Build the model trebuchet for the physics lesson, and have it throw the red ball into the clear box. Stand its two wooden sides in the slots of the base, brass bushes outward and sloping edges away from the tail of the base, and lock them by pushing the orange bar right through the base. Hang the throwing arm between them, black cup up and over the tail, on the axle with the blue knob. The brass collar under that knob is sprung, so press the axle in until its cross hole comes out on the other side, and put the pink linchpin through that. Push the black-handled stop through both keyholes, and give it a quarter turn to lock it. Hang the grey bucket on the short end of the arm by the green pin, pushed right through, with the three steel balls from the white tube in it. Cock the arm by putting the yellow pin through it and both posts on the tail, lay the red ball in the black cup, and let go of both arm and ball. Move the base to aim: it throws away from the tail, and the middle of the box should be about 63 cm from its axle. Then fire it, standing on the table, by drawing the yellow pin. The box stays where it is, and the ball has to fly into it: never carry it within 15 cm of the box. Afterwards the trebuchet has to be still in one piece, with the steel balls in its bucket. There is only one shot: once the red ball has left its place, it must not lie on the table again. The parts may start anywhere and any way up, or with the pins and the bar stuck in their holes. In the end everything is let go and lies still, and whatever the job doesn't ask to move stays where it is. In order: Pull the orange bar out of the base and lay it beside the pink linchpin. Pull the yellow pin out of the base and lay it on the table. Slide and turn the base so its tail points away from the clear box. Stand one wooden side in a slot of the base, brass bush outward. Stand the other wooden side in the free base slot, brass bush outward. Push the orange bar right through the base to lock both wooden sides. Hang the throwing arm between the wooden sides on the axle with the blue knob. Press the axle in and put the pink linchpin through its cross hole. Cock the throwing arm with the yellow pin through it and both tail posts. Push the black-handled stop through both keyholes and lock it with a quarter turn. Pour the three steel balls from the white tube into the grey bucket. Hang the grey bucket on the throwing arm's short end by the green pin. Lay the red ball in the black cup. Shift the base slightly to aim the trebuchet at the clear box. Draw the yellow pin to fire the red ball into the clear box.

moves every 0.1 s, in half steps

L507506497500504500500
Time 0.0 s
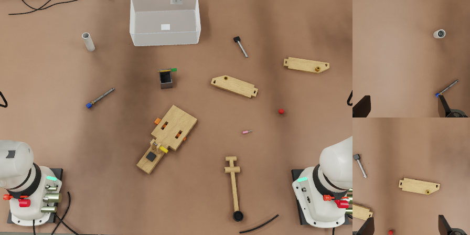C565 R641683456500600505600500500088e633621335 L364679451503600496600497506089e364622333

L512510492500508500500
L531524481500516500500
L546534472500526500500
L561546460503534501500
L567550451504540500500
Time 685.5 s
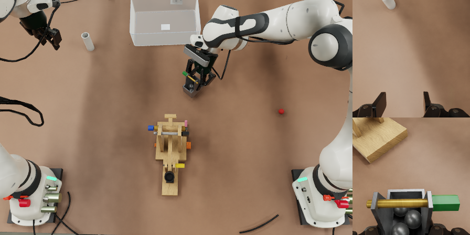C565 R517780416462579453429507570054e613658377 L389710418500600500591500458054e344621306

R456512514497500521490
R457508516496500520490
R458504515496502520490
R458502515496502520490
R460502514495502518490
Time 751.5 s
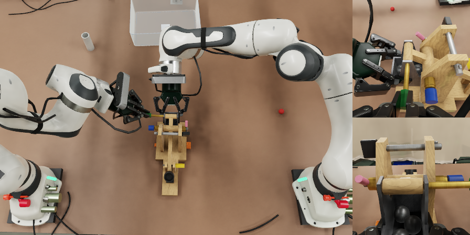C565 R495760363499543410400501502054e593680377 L474744366570572496495499400013e372619307

R505502502
R506502504
R506502504 L494500501
R506502504 L494500501
R506502504 L494502501
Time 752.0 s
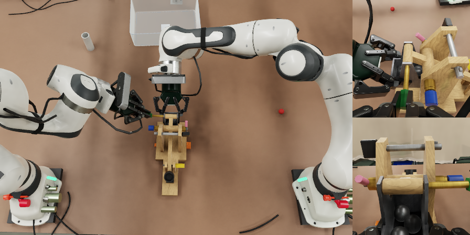C565 R494760363499543410400501502054e592680377 L474744365570572497496499400013e372619307

R506502504 L494502501
R505502502 L494500501
R505502502 L494500501
R505502502 L494500501
R505502502 L494500501
R504502500 L494500501
R504502500 L496500500
R504502500 L496500500
R504500500 L496500500
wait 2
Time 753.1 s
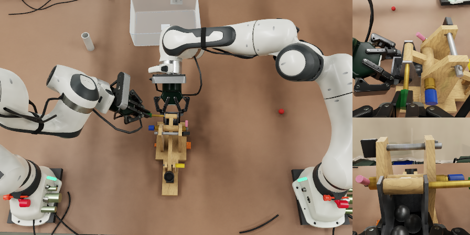C565 R495760364499543410400501502054e593680377 L474744366570572497497499400013e372619307

hold
hold
hold
hold
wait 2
R503500501 L511502499499498494490
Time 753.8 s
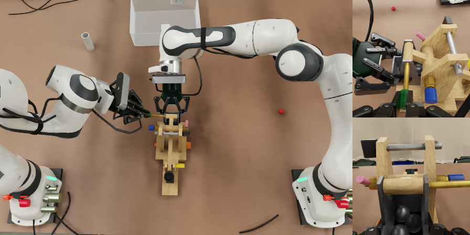C565 R495760364499543410400502502054e592680377 L474744366570572497497500400013e371619307

R503500501499502498490 L522504501499498489490
R503502501500500500490 L531502501498498492490
R500502500499498503490 L540502501497500495490
R500502500500496500490 L547500500
L554500501
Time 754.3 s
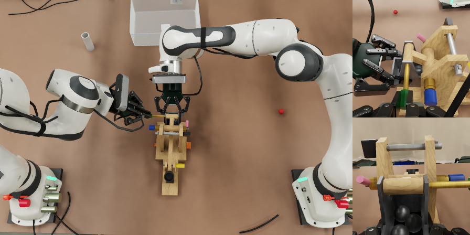C565 R496760364500543410400502501054e592680377 L475744365572570499498500400013e372619308

R500502500501496497490 L558500501
R501502502501498497490 L558500501
R501502502498500496490 L554502501
R501502502499502498490 L547504502
R500502500498504501490 L544504504
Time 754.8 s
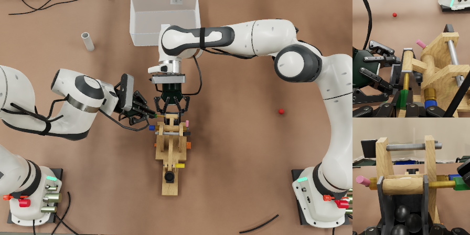C565 R496760364501543410400503500054e592680377 L479744365572569498498500400013e374619310

R498502501499504503490 L541504503
R496502502500504504490 L538502502
R496502500498500505490 L537502503
R496502500499498507490 L534502502
R498502501499496503490 L534502502
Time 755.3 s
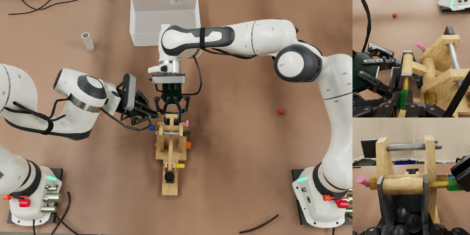C565 R496760364501543410400502500054e591680377 L481744365572569498497500400013e375619311

R500502500498492501490 L534504502
R503502501498494496490 L536504501
R504502500498498492490 L536504501
R503502501500502496490 L537504503
R501502502501504502490 L535502504
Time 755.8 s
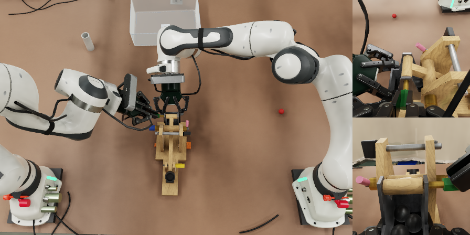C565 R495760364503543410400504498054e590682376 L482744365573569498498500400013e376620312

L532502503
L530502503
L529502504
L528502502
L526502503
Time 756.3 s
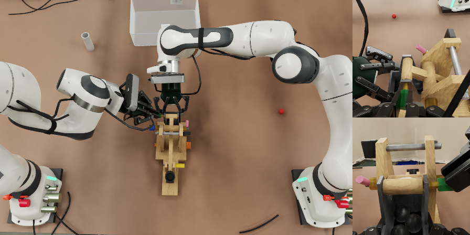C565 R496760364502543410400503499054e591682377 L483744365572569498497500400013e376620312

L521502501
L518500500
L518500500
L516500501
L516500501
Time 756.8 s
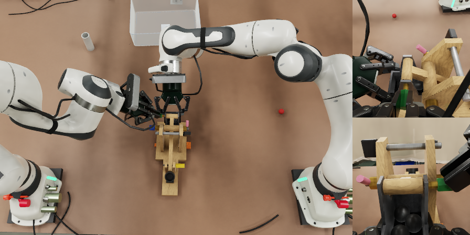C565 R496760364501543410400502500054e592681377 L484744365572569498498500400013e377620313

L516500501
L516500501
L516500501
L516500501
L515500499
L515500499
L515500499
R500502500500504500490 L505500502
R500504500501506502490 L497500504497504499490
R500504500499506503490 L497500504
L497500504
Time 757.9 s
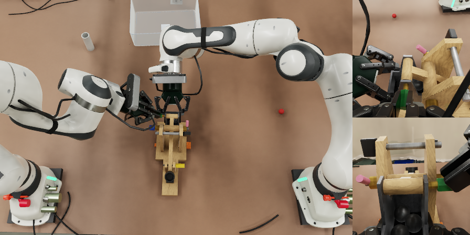C565 R496760364500544410400502501054e593680377 L484744365572569498498500400013e377620313

L497500504
R499502498495502504490 L500500504
R497502499497500508490 L504500503
R499502498495498504490
R501500497496496500490 L504500500
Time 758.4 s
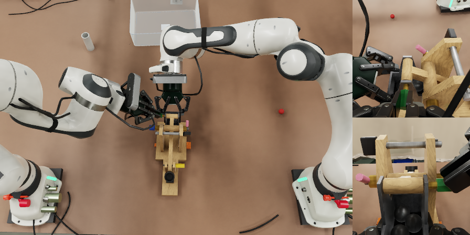C565 R496761364499545411400501501054e593679377 L484744366572569497496500400013e377620314

R505500497495498494490 L504500500
R507500497495500489490 L507500501
R507500497495504489490 L507500501
R505500497495508489490 L510500502
R504500498496512495490 L510498502
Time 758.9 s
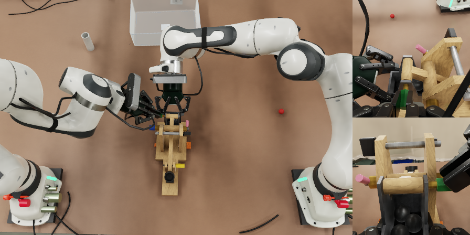C565 R496761364499544410400503503054e593679378 L484745366572569497496500400013e377620314

R499500498496514502490 L510498502
R497500499497508508490 L510496502
R494500501500502513490 L512496501
R496500500499494512490 L512496501
R496500500500486509490 L511496499
